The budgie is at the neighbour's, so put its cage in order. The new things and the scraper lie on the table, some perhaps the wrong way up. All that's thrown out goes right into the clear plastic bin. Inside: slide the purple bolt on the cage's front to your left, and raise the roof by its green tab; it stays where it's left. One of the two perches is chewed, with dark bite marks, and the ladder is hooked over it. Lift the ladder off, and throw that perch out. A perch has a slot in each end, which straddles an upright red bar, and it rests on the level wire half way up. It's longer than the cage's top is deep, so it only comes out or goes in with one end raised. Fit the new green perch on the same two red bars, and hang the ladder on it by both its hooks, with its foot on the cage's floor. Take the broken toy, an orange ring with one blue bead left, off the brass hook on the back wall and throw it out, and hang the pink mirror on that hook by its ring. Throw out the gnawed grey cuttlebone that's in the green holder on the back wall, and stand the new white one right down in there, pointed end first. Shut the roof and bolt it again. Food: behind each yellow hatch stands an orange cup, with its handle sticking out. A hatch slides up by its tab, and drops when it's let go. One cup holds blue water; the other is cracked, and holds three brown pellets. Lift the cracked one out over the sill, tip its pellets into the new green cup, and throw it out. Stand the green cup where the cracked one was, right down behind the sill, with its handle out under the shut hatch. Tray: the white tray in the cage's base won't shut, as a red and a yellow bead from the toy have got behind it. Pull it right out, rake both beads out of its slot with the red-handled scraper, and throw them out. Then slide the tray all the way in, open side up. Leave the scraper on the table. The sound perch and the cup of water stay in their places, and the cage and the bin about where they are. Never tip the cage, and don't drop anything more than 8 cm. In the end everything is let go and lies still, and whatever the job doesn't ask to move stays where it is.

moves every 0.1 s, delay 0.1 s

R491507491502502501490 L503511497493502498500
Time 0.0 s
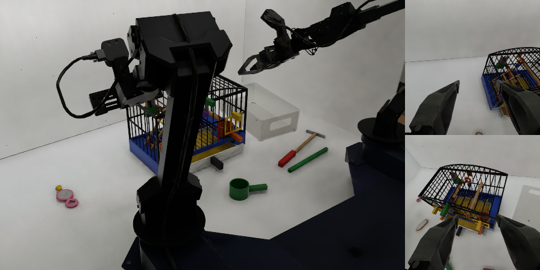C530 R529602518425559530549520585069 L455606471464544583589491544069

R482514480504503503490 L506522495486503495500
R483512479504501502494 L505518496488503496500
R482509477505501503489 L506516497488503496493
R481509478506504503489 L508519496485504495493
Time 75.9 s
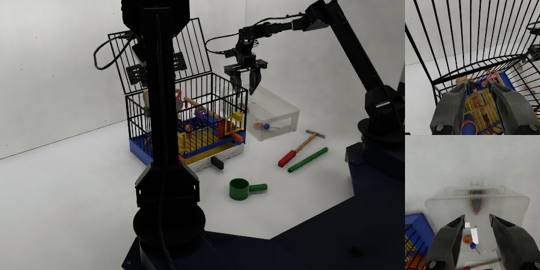C530 R536651587499600494589503546044 L473614519494562578595480524036

L504496502483502507495
L508493502483499509494
L510493502482497510500
L512494502482495512500
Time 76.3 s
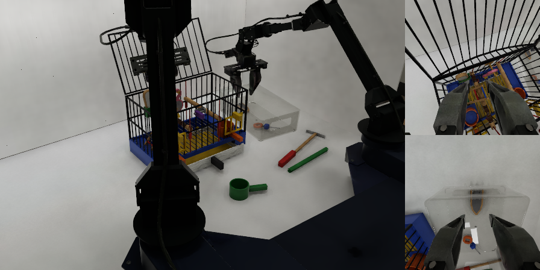C530 R536651587499600494589503546044 L475614519489577563596491527029

L512492501483493513500
L512493500485491514500
L512492500486491514500
L513493498486490515500
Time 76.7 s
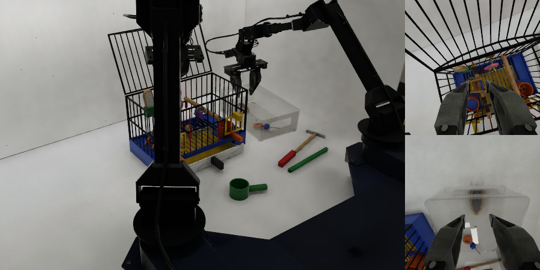C530 R536651587499600494589503546044 L480614518473586543593512535028

L514491498487490515500
L514493496487489515500
L514492496488489515500
L514495496488489516500
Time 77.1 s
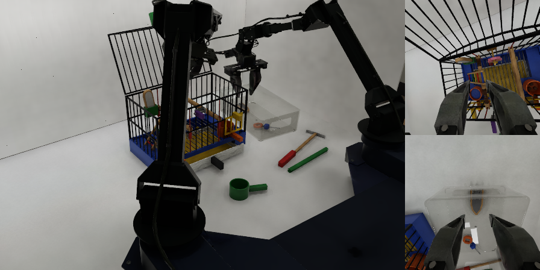C530 R536651587499600494589503546044 L486614517451585520583537542028

L513496496489489516500
L513499495490489516500
L512499494491490515500
L508497496495493510500
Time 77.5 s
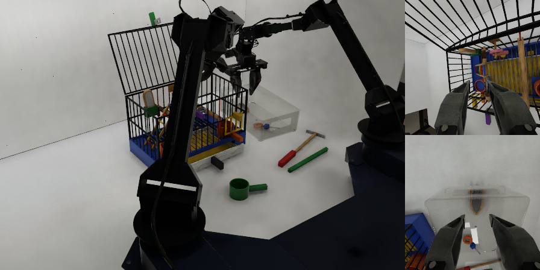C530 R536651587499600494589503546044 L490616515435576501569558543028

L503499498498495506500
L501501499500496503500
L499502499501497503500
L498499500501497502500
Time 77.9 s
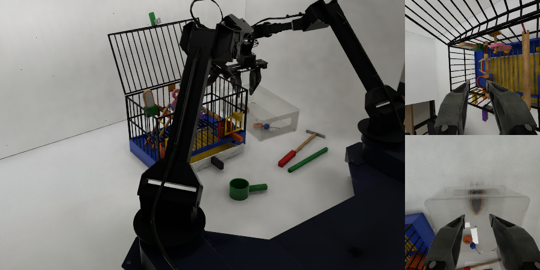C530 R536651587499600494589503546044 L492619514431572496564564544028

L497499500
L497501499
L496501498501499501500
L496501498
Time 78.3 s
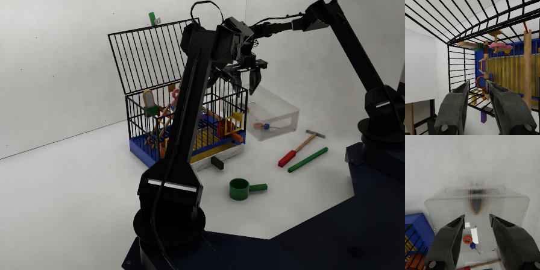C530 R536651587499600494589503546044 L491620514430572495563564544028

L497499498
L498496499
L498496499
L498496499
L497496499
L498496499
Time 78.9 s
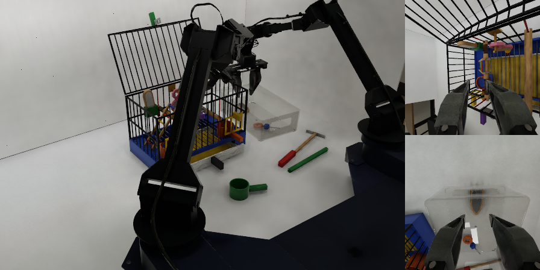C530 R536651587499600494589503546044 L491621514430571495562565544028

L499496499
L499496499
L499496499
L499495500
L499496501
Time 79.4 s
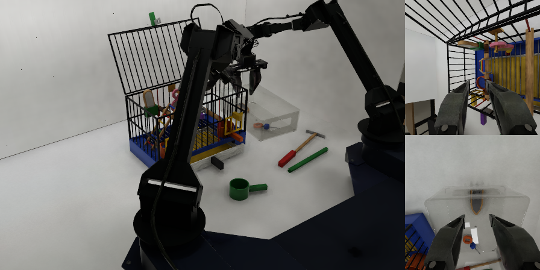C530 R536651587499600494589503546044 L491621514430571495562565544028

L499498500
L499498501
L499498501
hold
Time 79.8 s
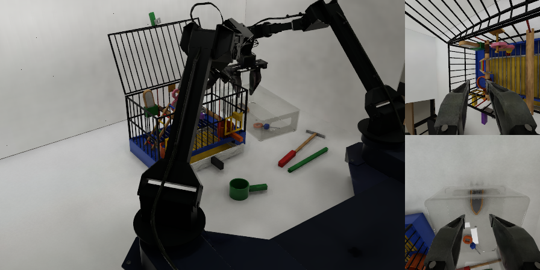C530 R536651587499600494589503546044 L491620514430571495562565545028

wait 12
L497514499
L494526499
L492533497499499500500
L494527496
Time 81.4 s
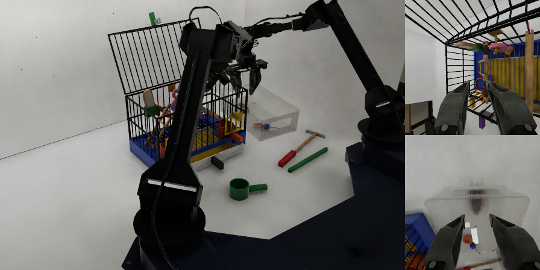C530 R536651587499600494589503546044 L490624515430572497562563546028

L495525496
L495526495497499501500
L494525495497499501500
L494522495497500501500
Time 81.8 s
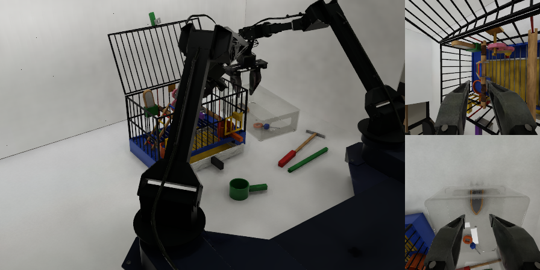C530 R536651587499600494589503546044 L488628515430572496562563547028

L494519495
L493519495497500501500
L492518496497499501500
L492518495497499501500
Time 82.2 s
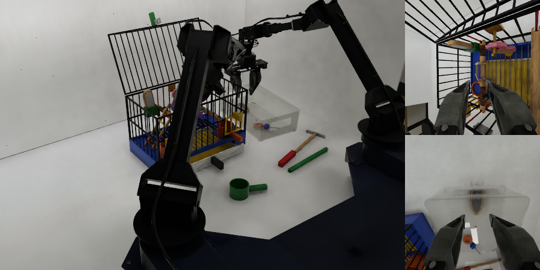C530 R536651587499600494589503546044 L487631515431572496562563547028

L492518495497500501500
L493518495497500501500
L493517495497500501500
L494515495497499501500
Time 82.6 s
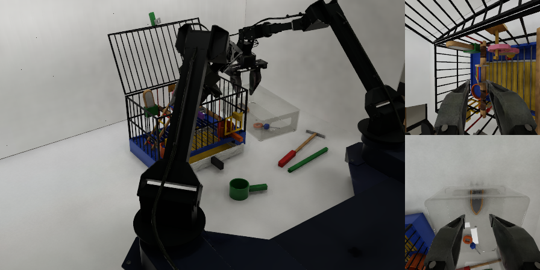C530 R536651587499600494589503546044 L485633514431572496562563547028

L497514496
L498513495497500501472
L499513495497500501472
L499511495497500501486
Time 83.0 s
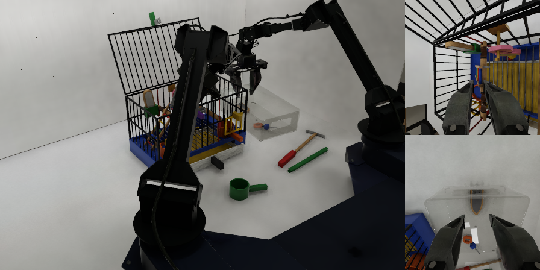C530 R536651587499600494589503546044 L484633514431572496562563547006

L499511495497500501495
L499510496498500501495
L499509496498500501495
L498508496
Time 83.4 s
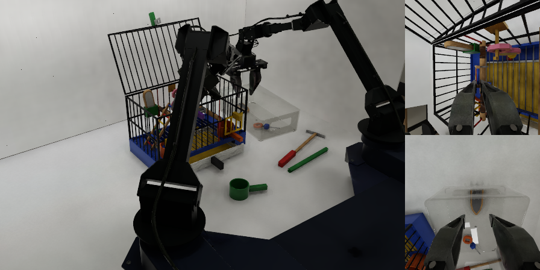C530 R536651587499600494589503546044 L484634514429571497562564546006

L498507497
L498508497
L499507497
L497508497
L498508497
L498507497
L498508496
L498508497
L498508496
L498508497
L498507497
L498507497
L498508497498499499514
L498508496498499499511
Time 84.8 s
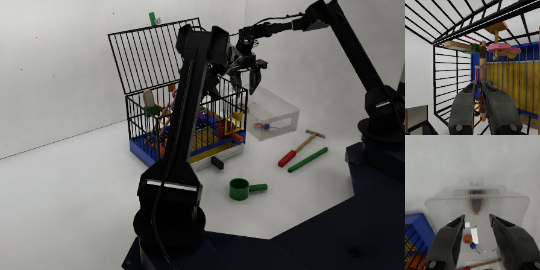C530 R536651587499600494589503546044 L484635514429571496562564546008

L498506497498499499508
L500498501
L500497501
L501497501
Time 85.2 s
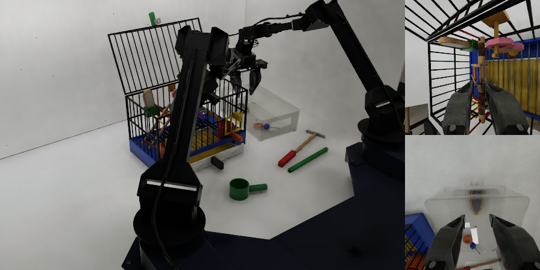C530 R536651587499600494589503546044 L483637513430571494562564545016

L502497501
L504496502
L503497502
L503497502
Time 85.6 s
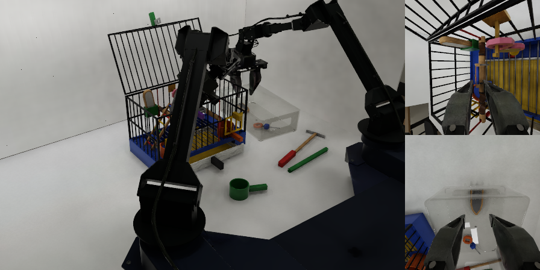C530 R536651587499600494589503546044 L483637513430571493561565545016

L503498502
L503498502
L503498502
L503498502
L503499502
L502499502
L502499501
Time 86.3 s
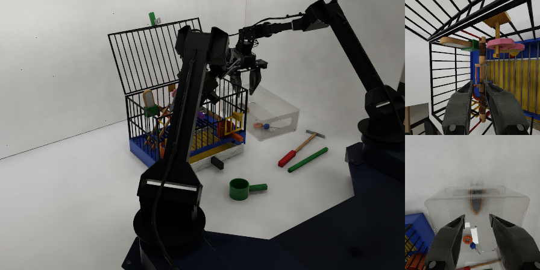C530 R536651587499600494589503546044 L484636513430571494561565546016

hold
hold
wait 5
L500500500500500500484
L500500500500500500484
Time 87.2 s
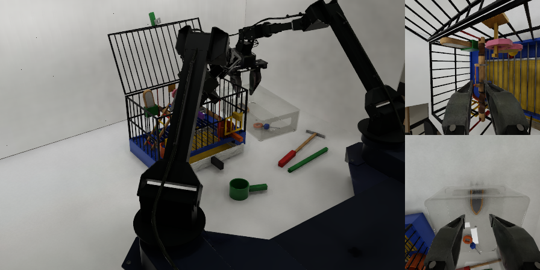C530 R536651587499600493589503546044 L484636513430571494561565545011

L500500500500500500494
L501501500500500500495
L500500500500500500495
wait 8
L500485500
L500470500
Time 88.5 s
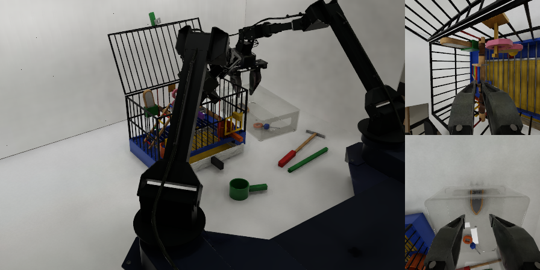C530 R536651587499600494589503546044 L484636513430571494561565545006

L500457501502500500495
L500460502503499500495
R497475498501500501500 L501450501503500499495
R495452496502500502500 L500438501
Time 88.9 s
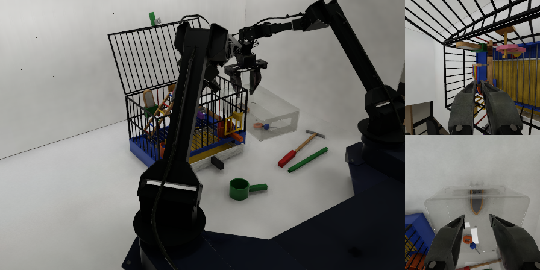C530 R536651586500600493589503546044 L484625513430571493562565544006

R487437486503500503500 L499427500503499499495
R480437476504499504500 L499427500503499500495
R473441463505498505496 L497439498503499500495
R471446455504498505500 L495449497503499500495
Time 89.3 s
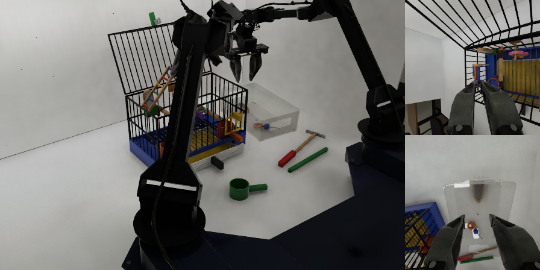C530 R533632581497600496589505545043 L484603513430571494562564545006

R474454458504498506495 L494464494
R478462463504498506500 L493473491501499499495
R482468466504499505500 L493478488501499498495
R487477476503499503500 L493485491
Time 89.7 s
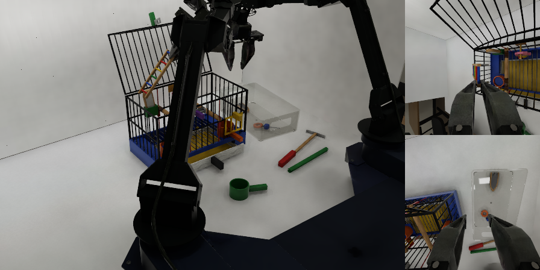C530 R526620570491600500588508547039 L484595511431572495563563545006

R484481474503499503500 L491490490500499498495
R481482470503499503500 L490491489500499497495
R477479466503498504500 L490491488501499497495
R481485473502498503500 L492492490
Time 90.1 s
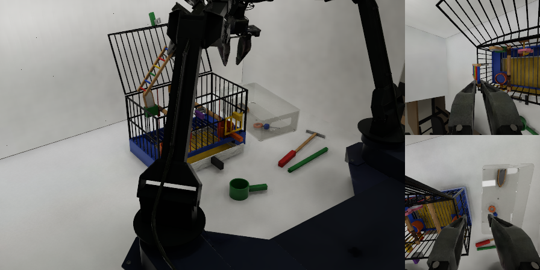C530 R519612560487599504588510547038 L483592508433574495565561545006

R479488474503497502495 L492494489501499497495
R476490474503498501495 L491495486500499496495
R469488469504496501500 L489495484501499496495
R474489474503496501500 L489495487501498497495
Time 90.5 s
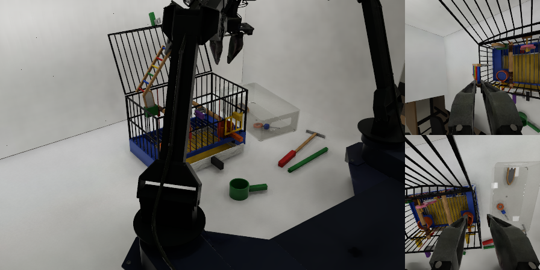C530 R513610553486599506587509549034 L482590505436577496567559545006

R474492475503497501500 L489496484501498496495
R472496476503498500500 L488497480501498493495
R467500471503497499500 L487497476501498492495
R473504475502496499500 L488498481501498494495
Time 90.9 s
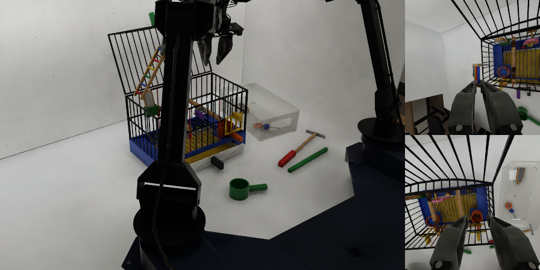C530 R503607544485598510585508552034 L479589499442581496571553546006

R473504475502496499500 L489500478501498493495
R472503475503497500500 L489502474502498491495
R467504470503497500500 L486502469502498490495
R474503475502496500500 L488502477501498493495
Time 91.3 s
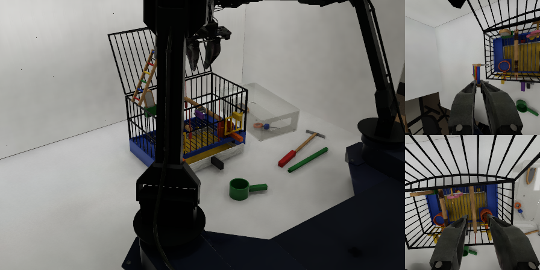C530 R496608537486598511584506554034 L477588492449586497575546548006

R474503476502496500500 L488504475501498493495
R472502476503497501500 L489506471501499491495
R468503471503497501500 L486505465502499489495
R474503475502497501500 L488506474501499492495
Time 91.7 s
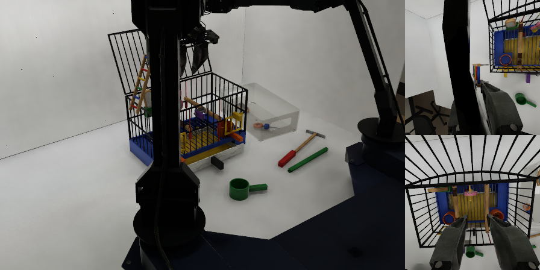C530 R487609529484598514582505557034 L473588483458591499578537550006

R478505478502497500500 L489507472501499492495
R480506482502498500500 L489509466501500490495
R478507480502498501500 L487509460503499488495
R484510483502497500500 L485510459503498488495
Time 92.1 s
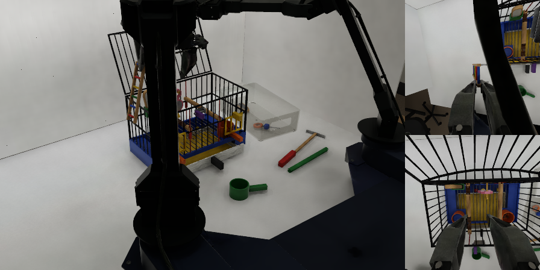C530 R480610522483597515580505559034 L470588473468595503582526551006

R491511488 L487512459503499488495
R496511493501499499500 L489513461503499489495
R499510497 L493511473502499492495
R500510496 L494511478501499493495
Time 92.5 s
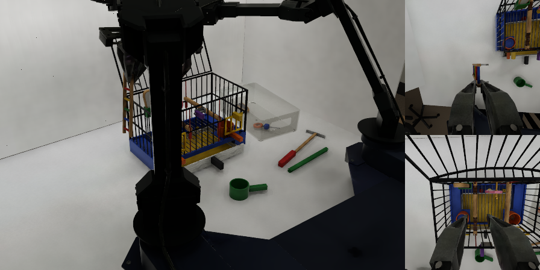C530 R477612519482597516579504561034 L465588459480598509584512554006

R500509496 L495511480500499494495
R500508496 L494511480500499494495
R499507495 L494511483500499495495
R499507495 L495510486500499495495
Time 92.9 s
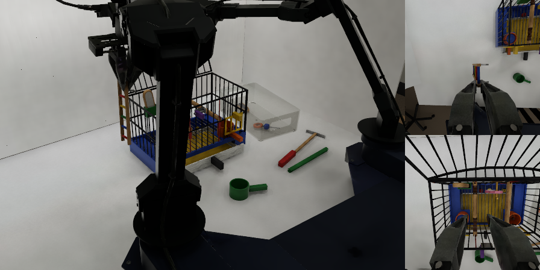C530 R477613519483597516579504561034 L464589452487598512584505554006

R500505495 L496509489500499496495
R500504497 L497509491499500496495
R500502499 L498509492499500496495
L498510494498500497495
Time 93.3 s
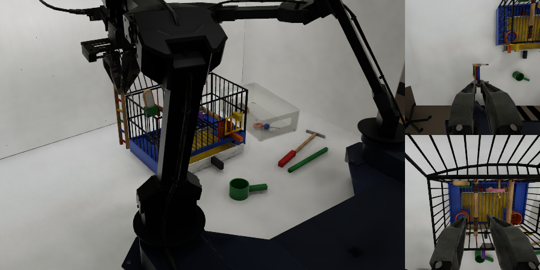C530 R477614518484597516579503561034 L463589449489598514584501555006

L498509497498500498495
R500500500 L499509499
L500509499
R500501500 L499508499
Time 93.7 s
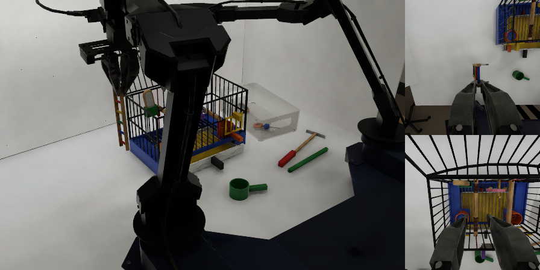C530 R477615518484597516579503561034 L462589448490598515584500555006

L499508499497500498495
L499507500
R500501501 L500504500
R500502500 L500502500
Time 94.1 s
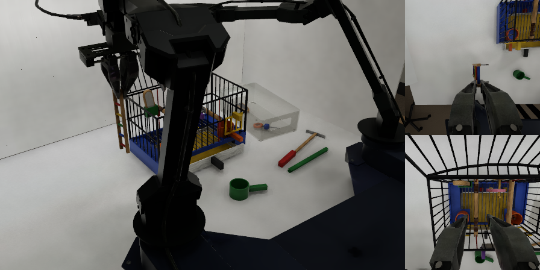C530 R477615518484597516579503561034 L462591448491599513584500555006

R500503500
R500502500
R500503500
R500503501
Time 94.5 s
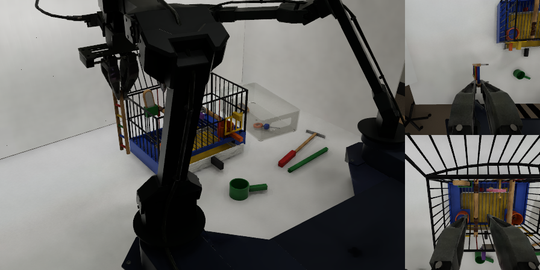C530 R477615518484597516579503561034 L462591448491599512584500555006

R501502501
hold
hold
hold
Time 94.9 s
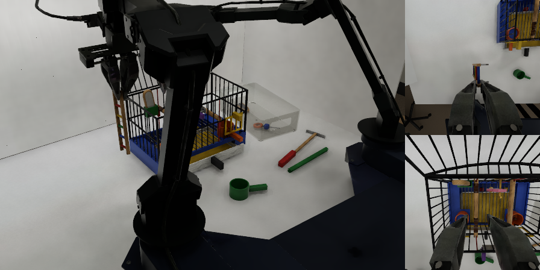C530 R477616518484597516579503561034 L462591448492599512584500555006

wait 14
R500515501
R500530502
R500539502
R500542502
R500545501
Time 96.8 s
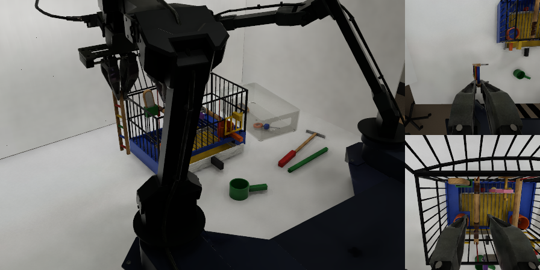C530 R477625518483597516579503561034 L462591448492599512584500555006

R500543502
R500530501
R501515502
R500506502
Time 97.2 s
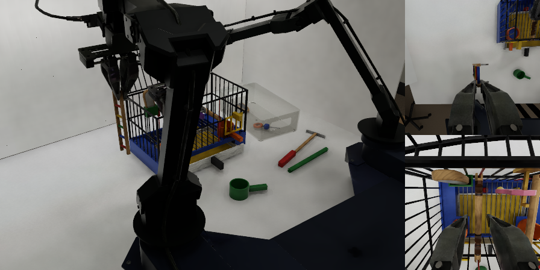C530 R477636518483597516579503562034 L462591448492599512584500555006

R501505502
R501504502
R501504502
R500502501
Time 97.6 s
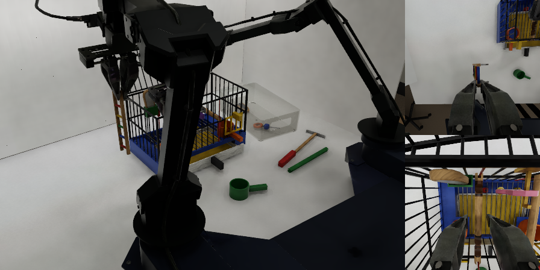C530 R477637518483597516579503561034 L462591448492599512584500555006

R501501502
hold
R500501499499501500466
R499499499499501500466
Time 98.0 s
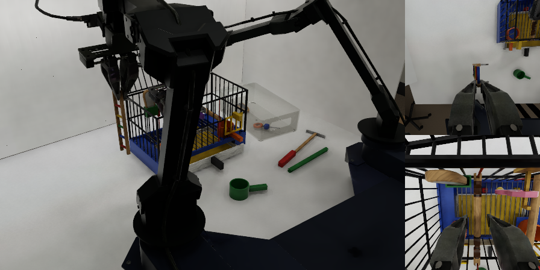C530 R477638518484597516579503561027 L462591448492599512584500555006

R499500500500500500480
R499500500500500500489
R499500500500500500489
R499499500500500500489
R499490500506500505490
R499481497511500510490
